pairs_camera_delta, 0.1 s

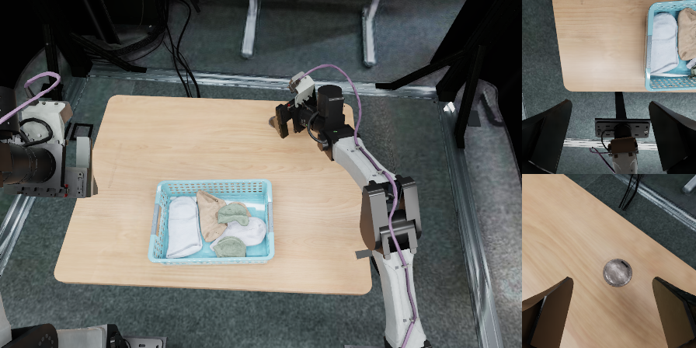R 68 -176 988, -64 -45 62, 74 -57 36, 86. L -355 22 623, 0 1 100, 100 5 0, 86. Camera 871, 1 -47 -88

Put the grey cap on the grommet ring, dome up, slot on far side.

R: position x=+3 y=-14 z=-23 rotation rx=+2.8 ry=-0.6 rz=-0.2 grip=+1 | L: position x=+0 y=+0 z=+0 grip=+1
